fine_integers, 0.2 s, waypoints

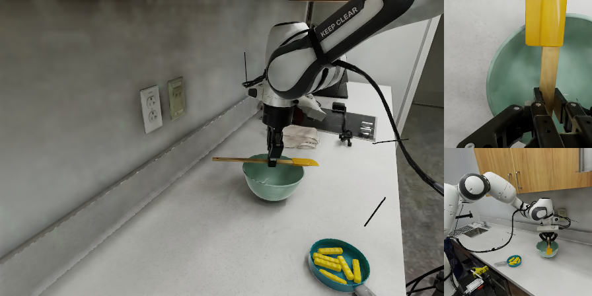R 664 -39 100, 0 0 -100, -59 81 -1, 16. Camera 367 553 482, 55 -69 -47, -78 -63 1
66446,-3902,9998,-9773,29831,-80,1621

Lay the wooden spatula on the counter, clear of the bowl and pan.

66356,-65,11634,-10455,29692,-31,0
